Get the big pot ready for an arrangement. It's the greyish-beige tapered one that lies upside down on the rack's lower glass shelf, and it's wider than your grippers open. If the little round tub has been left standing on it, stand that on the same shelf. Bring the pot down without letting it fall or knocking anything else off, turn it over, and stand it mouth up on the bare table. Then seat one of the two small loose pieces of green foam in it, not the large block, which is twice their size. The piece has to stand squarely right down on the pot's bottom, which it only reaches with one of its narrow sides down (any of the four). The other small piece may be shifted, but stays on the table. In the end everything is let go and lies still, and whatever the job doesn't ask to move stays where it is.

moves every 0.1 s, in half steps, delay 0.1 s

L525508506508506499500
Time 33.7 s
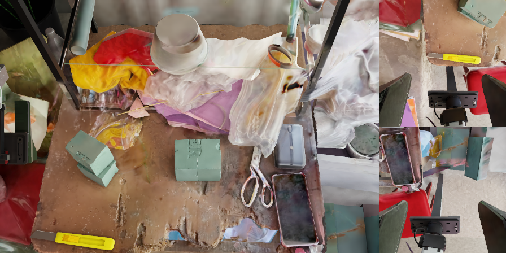C561 R591660320500590544600502496087 L415658324501589545600499498087

L549514512516510499500
L594524523532520495500
L625516534552526494500
L634508544562526493500
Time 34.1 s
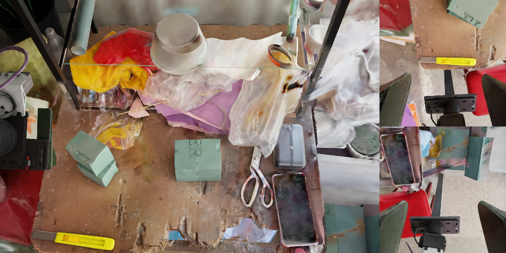C561 R591660320500590544600502496087 L422664324505589545600498492087

L627500556565522491500
L595488563557512489500
L571482559547506490500
L538470547537500491500
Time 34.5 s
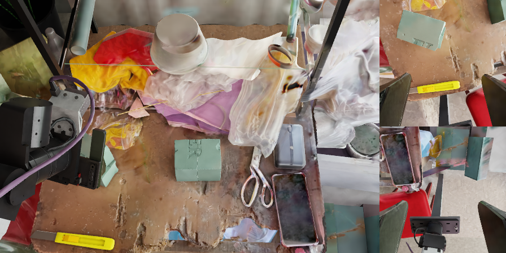C561 R591660320500590544600502496087 L444672327518576562596500472087

L518466531528496494500
L506464520522496494500
L503468512516496495500
L502472506514498495500
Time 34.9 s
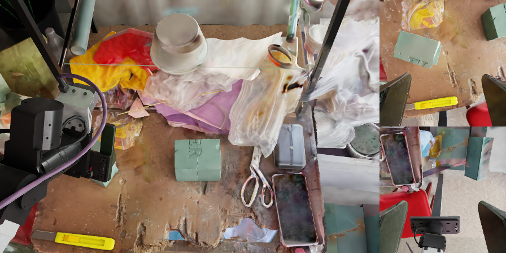C561 R591660320500590544600502496087 L448671331520570569596500472087

L500476504512498497500
L500478502510498497500
L502488502506500498500
hold
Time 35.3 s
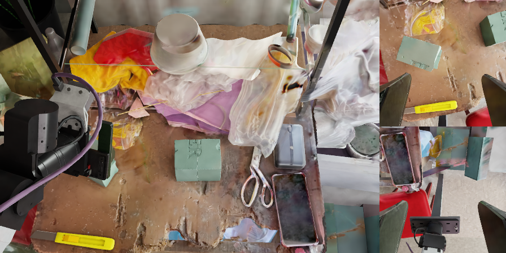C561 R591660320500590544600502496087 L447668332520566572596500473087

hold
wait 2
L500504498
hold
hold
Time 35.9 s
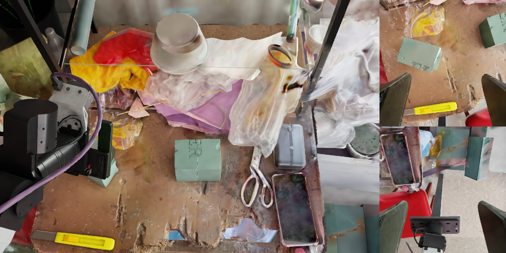C561 R591660320500590544600502496087 L448668332520566573596500473087

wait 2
L509500515503492488500
L520500530508484475500
L537500559516468453500
L553496582525456434500
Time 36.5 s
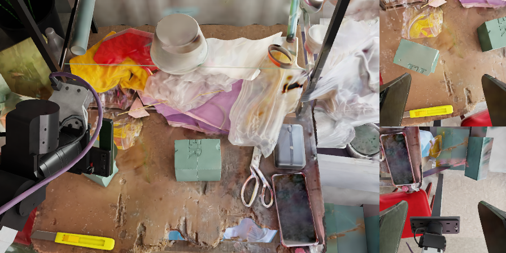C561 R591660320500590544600502496087 L449669334521564574597495477087

L564488599532448419500
L567478611535444411500
L566470621539440407500
L562468626539436405500
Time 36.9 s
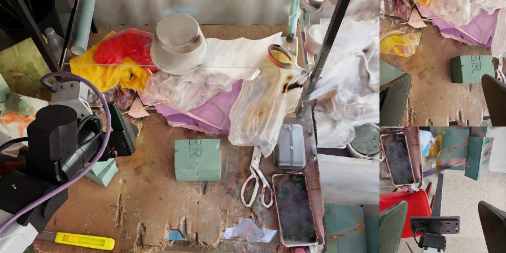C561 R591660320500590544600502496087 L458673345522548585593463497087

L558464620539438409500
L549460612539438411500
L533458592534448425500
L518460571529456440500
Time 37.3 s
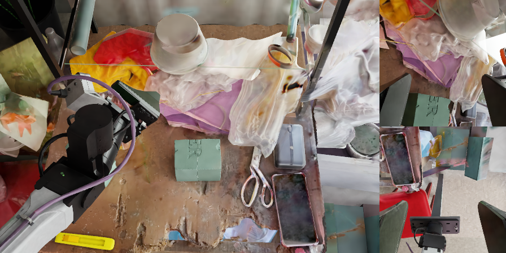C561 R591660320500590544600502496087 L469674360513529595570430512087

L502466546523468460500
L496472530516478475500
L495480518509486485500
L497492514505492492500
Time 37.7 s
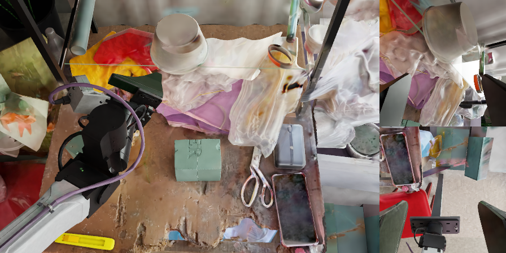C561 R591660320500590544600502496087 L470670366504518598553416513087

L499500512502494496500
L501502510
L501504510
L500500506
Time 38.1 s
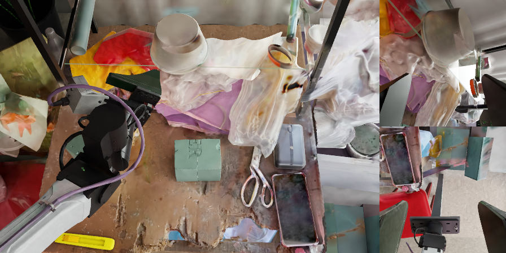C561 R591660320500590544600502496087 L470670367502517599551415513087

L502494504
L502488502
L502488502
L502492502
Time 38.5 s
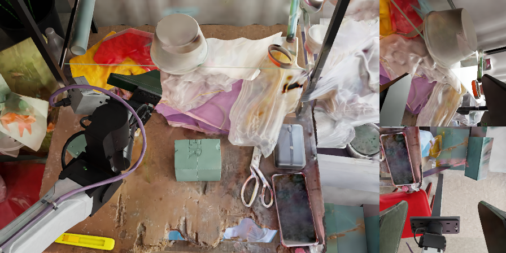C561 R591660320500590544600502496087 L470670368501517599551415514087

L500496502
hold
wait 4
R474502504504492502500 L523510508497502488500
R446504508508486501500 L543520515496504474500
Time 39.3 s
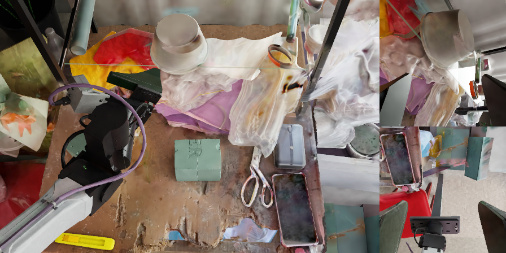C561 R591660320500590544600502496087 L470669368501516599550415514087

R399508518516472503500 L584540527492508448500
R361500523524464504500 L615552535488510429500
R344494528533462505500 L618546541488510425500
R342490535537464507500 L610532542490508427500
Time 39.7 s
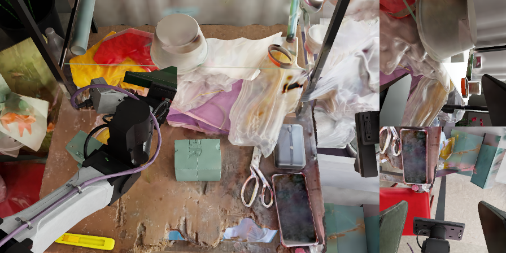C561 R573664321490589545599504515087 L482677373506521598532407518087

R347494540537466509500 L578506546496504444500
R347492546537466509500 L556492552499502462500
R353490546537468509500 L538488549500502476500
R357488547535470511500 L528494546499504486500
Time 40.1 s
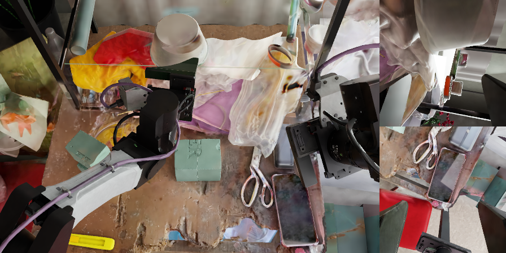C561 R547666324475582551591503541087 L494680382512521597508402520087

R387492545529478510500 L514506527498504494500
R413498543523486506500 L509516511496504498500
R451496534516494505500 L500522502494504500500
R474492524512500505500 L500520502494504500500
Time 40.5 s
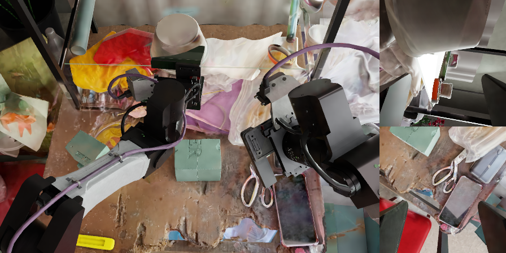C561 R530666328464575555584501554087 L498678386513518598503402518087

R489494519508502503500 L500520500494504502500
R493496515506502502500 L500520500494504502500
R493498513 L498520502494502502500
R495498510 L496518502
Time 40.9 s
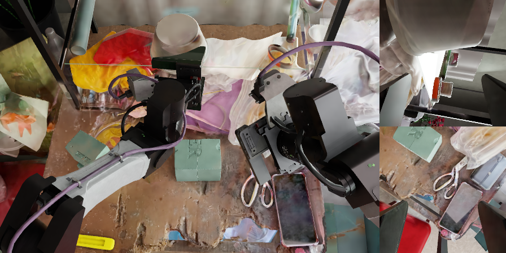C561 R528665329463573557584500555087 L498678386514518597503402518087

R495498508 L496514500
R494500504 L498510500
R496502502 L498506498
L500504498
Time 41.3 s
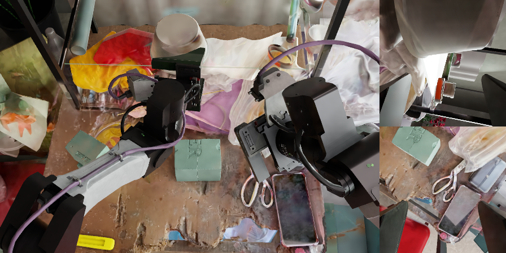C561 R528665330463572559584499554087 L498680386514520597504402519087

hold
hold
hold
hold
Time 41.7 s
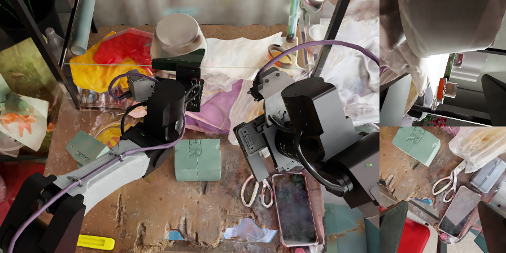C561 R528665330463572559584499554087 L498681386514521597504402520087

hold
L498496502
L498494504
L498494504
L498492504
L498492504
L498492504
L498492504
L498492504
L498494504
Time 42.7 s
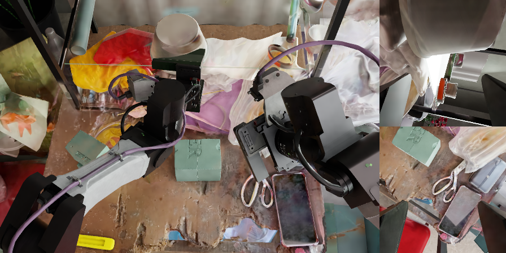C561 R528665330463572559584499554087 L498681386514521597504402521087

L498496502
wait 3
L485500509500498500500
L469500516500494500500
L469500516
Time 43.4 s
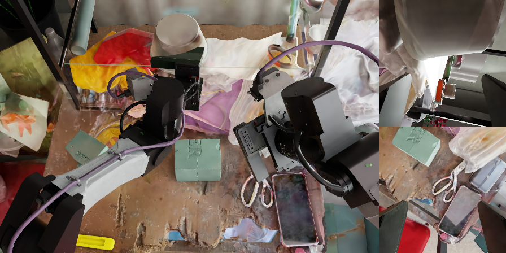C561 R528665330463572559584499554087 L496680387513521597504402520087

L469500516500494500500
L475500512500494500500
L477500512
L481500510
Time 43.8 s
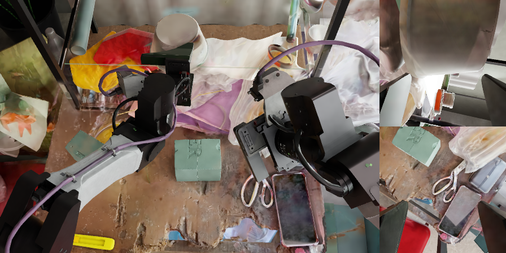C561 R528665330463572559584499554087 L491680390510521597503402520087

L483500509500496500500
L487500507
L487500507500496500500
L488500505
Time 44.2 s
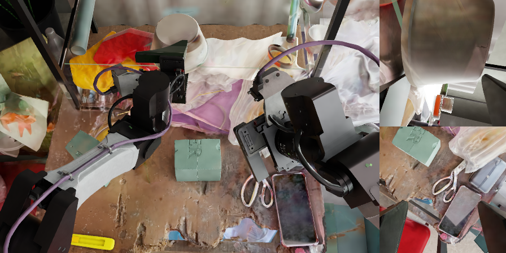C561 R528665330463572559584499554087 L488680392508521598502402520087

L486502505
L486502505
L488502505
L494502502
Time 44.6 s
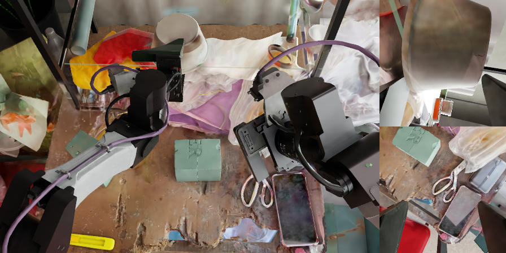C561 R528665330463572559584499554087 L486680393507520598502402520087

hold
hold
hold
hold
L502502498500498500460
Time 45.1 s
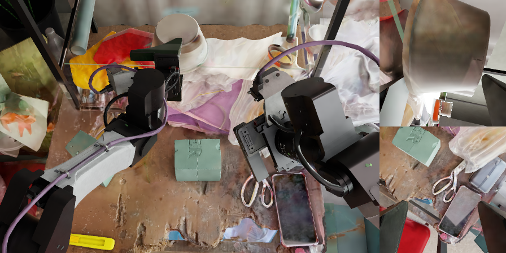C561 R528665330463572559584499554087 L485680393506521598502402520087

L500502498500498500460
L500502498500498500460
L500502500500498500460
L502502500500500500460
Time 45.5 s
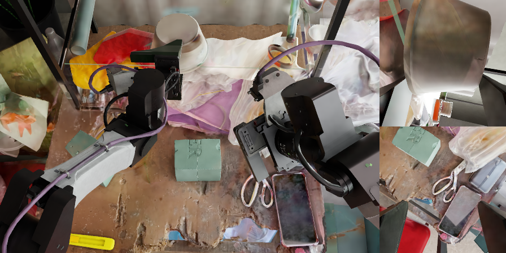C561 R528665330463572559584499554087 L485680393506521598502402521079

L498480494
L495456488
L489442459
L480428427
L468426378505502510490
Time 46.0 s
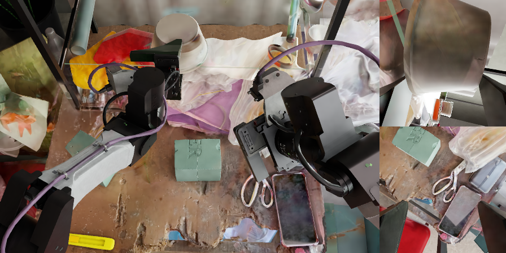C561 R528665330463572559584499554087 L485679391506523597503403523079

L468426346512506519490
L481442367520516549490
L494458404528522572490
L501476438531528590490
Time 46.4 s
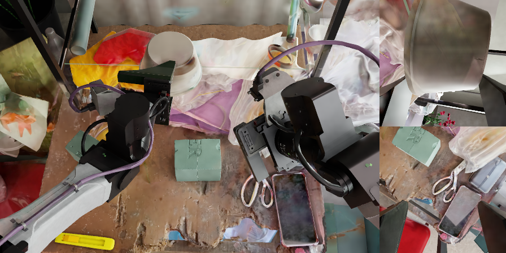C561 R528665330463572559584499554087 L482671371510521597516403519079

L506488443534530600490
L512476443538536601490
L517458440542540599490
L517448440544544599490
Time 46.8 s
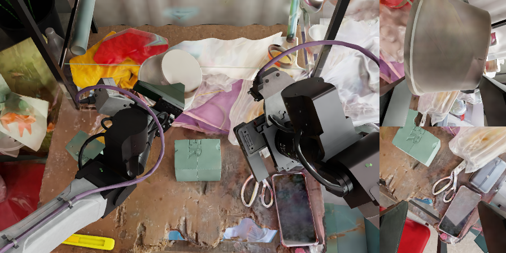C561 R528665330463572559584499554087 L482676365514521597557418510079

L517452440544544599490
L515464439544544601490
L513476437542542603490
L507490437544538605490
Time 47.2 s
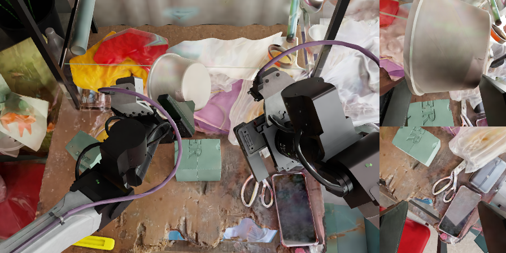C561 R528665330463572559584499554087 L486672356528516595590460480079

L503496440548536605490
L497504442552534602490
L494502446558534598490
R492500499492512505460 L494492450568534593490
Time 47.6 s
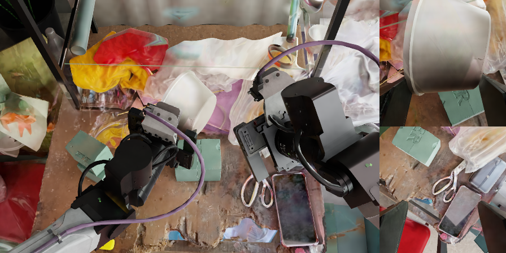C561 R528665330463572559584499554087 L487678347538519591590514460079

R484500497485524509460 L494480452573534587490
R469500494471546518471 L496470454577536584490
R463488495464566525500 L498464454579536582490
R461482493458580529500 L498462454581538580490
